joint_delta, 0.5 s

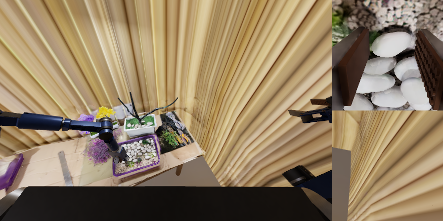R joints -89 88 154 -108 121 -36, 333 -509 555, 80 0 -60, 28 -88 38, 75. L joints 33 52 -90 110 -54 -59, 325 288 49, 0 0 -100, 15 99 0, 33. Torso joints 196. Base. Camera 21 -2 844, 71 0 -70, 0 -100 0

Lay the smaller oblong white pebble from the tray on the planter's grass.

L503503503503502501501 B500500500
